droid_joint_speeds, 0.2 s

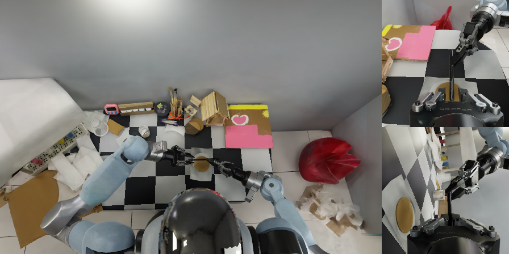R joints -86 51 22 106 -67 42 17, 332 -78 102, 49 87 -9, 17 0 98, 7. L joints 38 -45 8 -114 -12 34 59, 336 -8 104, 0 -75 -67, -100 0 0, 24. Camera 47 17 1197, 38 -2 -92, -4 -100 1

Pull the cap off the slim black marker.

[0.00, 0.00, 0.00, 0.00, 0.00, 0.00, 0.00, 1.00, -0.07, 0.02, 0.11, 0.05, -0.06, -0.06, -0.06, 0.83]
